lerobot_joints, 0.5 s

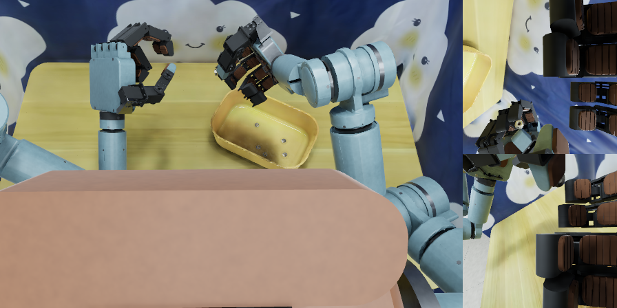R joints 148 -112 -99 -75 -12 89 65, 471 -1 251, -37 86 -35, -47 15 87, 8, tips -68 -81 99, -71 -103 107, -44 -103 97, -14 -81 62, 5 -92 53. L joints 0 104 -145 94 27 -121 22, 471 84 304, 39 -80 -46, 90 23 36, 19, tips -72 83 100, -69 108 105, -48 121 105, -12 82 60, 8 91 53. Camera 8 -14 846, 44 -2 -90, -1 -100 1
{"right_j1.pos": 148.5, "right_j2.pos": -112.3, "right_j3.pos": -98.8, "right_j4.pos": -74.6, "right_j5.pos": -12.3, "right_j6.pos": 88.7, "right_j7.pos": 64.6, "right_grip.pos": 6, "right_thumb_x.pos": -67.9, "right_thumb_y.pos": -80.8, "right_thumb_z.pos": 99.0, "right_index_x.pos": -70.6, "right_index_y.pos": -103.2, "right_index_z.pos": 106.8, "right_middle_x.pos": -44.1, "right_middle_y.pos": -102.6, "right_middle_z.pos": 97.4, "right_ring_x.pos": -14.1, "right_ring_y.pos": -81.4, "right_ring_z.pos": 61.6, "right_little_x.pos": 5.4, "right_little_y.pos": -92.1, "right_little_z.pos": 52.8, "left_j1.pos": -0.3, "left_j2.pos": 104.0, "left_j3.pos": -144.8, "left_j4.pos": 93.8, "left_j5.pos": 27.5, "left_j6.pos": -121.2, "left_j7.pos": 22.3, "left_grip.pos": 13, "left_thumb_x.pos": -72.2, "left_thumb_y.pos": 82.7, "left_thumb_z.pos": 99.9, "left_index_x.pos": -69.5, "left_index_y.pos": 108.1, "left_index_z.pos": 104.7, "left_middle_x.pos": -47.7, "left_middle_y.pos": 121.1, "left_middle_z.pos": 105.4, "left_ring_x.pos": -12.1, "left_ring_y.pos": 82.2, "left_ring_z.pos": 60.5, "left_little_x.pos": 8.3, "left_little_y.pos": 91.5, "left_little_z.pos": 52.5}

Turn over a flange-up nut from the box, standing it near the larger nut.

{"right_j1.pos": 148.3, "right_j2.pos": -112.5, "right_j3.pos": -96.3, "right_j4.pos": -74.1, "right_j5.pos": -9.9, "right_j6.pos": 87.7, "right_j7.pos": 67.2, "right_grip.pos": 4, "right_thumb_x.pos": -68.2, "right_thumb_y.pos": -80.3, "right_thumb_z.pos": 99.6, "right_index_x.pos": -70.8, "right_index_y.pos": -103.6, "right_index_z.pos": 107.0, "right_middle_x.pos": -44.0, "right_middle_y.pos": -102.1, "right_middle_z.pos": 97.0, "right_ring_x.pos": -14.1, "right_ring_y.pos": -81.4, "right_ring_z.pos": 61.6, "right_little_x.pos": 5.4, "right_little_y.pos": -92.1, "right_little_z.pos": 52.8, "left_j1.pos": 1.1, "left_j2.pos": 106.0, "left_j3.pos": -145.7, "left_j4.pos": 89.6, "left_j5.pos": 27.8, "left_j6.pos": -120.1, "left_j7.pos": 21.6, "left_grip.pos": 13, "left_thumb_x.pos": -72.1, "left_thumb_y.pos": 82.7, "left_thumb_z.pos": 99.9, "left_index_x.pos": -69.5, "left_index_y.pos": 108.1, "left_index_z.pos": 104.7, "left_middle_x.pos": -47.4, "left_middle_y.pos": 120.3, "left_middle_z.pos": 105.1, "left_ring_x.pos": -12.1, "left_ring_y.pos": 82.5, "left_ring_z.pos": 61.1, "left_little_x.pos": 8.3, "left_little_y.pos": 91.6, "left_little_z.pos": 53.0}
